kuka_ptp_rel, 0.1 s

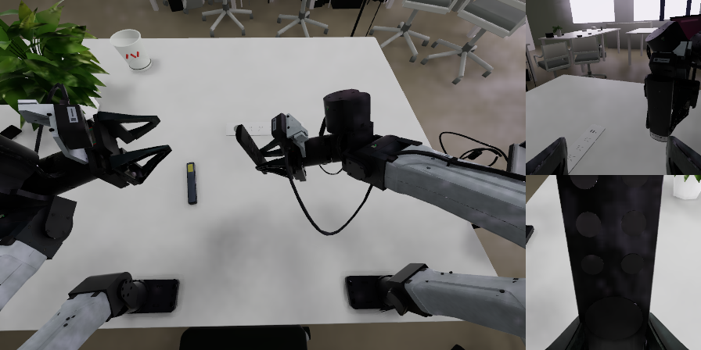R joints 29 87 53 0 -55 -30, 270 -4 198, 2 94 -33, 100 -2 2, 35. L joints 5 53 31 25 68 1, 262 176 302, 46 -89 1, -89 -46 -5, 64. Camera 55 -2 567, 44 -1 -90, -2 -100 0

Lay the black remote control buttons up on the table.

R: PTP_REL {A1 1.66, A2 0.87, A3 3.53, A4 -6.32, A5 4.87, A6 -1.88}
R: GRIP(0.0)
L: PTP_REL {A1 -0.11, A2 0.29, A3 0.06, A4 0.00, A5 0.21, A6 0.01}
L: GRIP(64.2)
